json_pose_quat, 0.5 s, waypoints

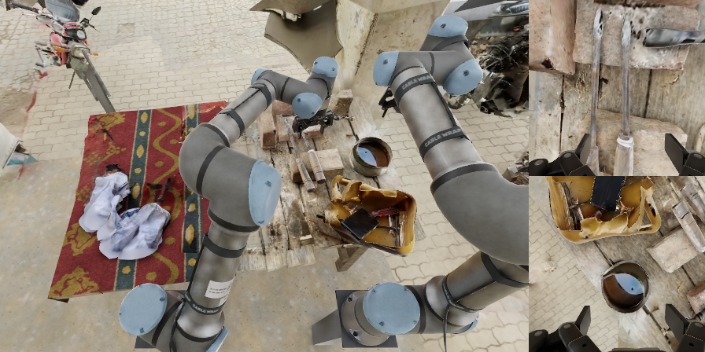R 549 -427 311, -1 0 -100, 45 90 0, 87. L 625 -172 151, 2 0 -100, 23 -97 0, 87. Camera -106 16 990, 54 -1 -84, 0 -100 1
{"right": {"position": [0.549, -0.427, 0.311], "rotation": [0.004, -0.229, -0.973, 0.000], "gripper": 0.087}, "left": {"position": [0.625, -0.172, 0.151], "rotation": [0.000, 0.993, 0.118, 0.008], "gripper": 0.087}}

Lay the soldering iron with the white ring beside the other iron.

{"right": {"gripper": 0.088}, "left": {"position": [0.490, -0.144, 0.245], "rotation": [-0.010, 0.988, 0.066, 0.140]}}
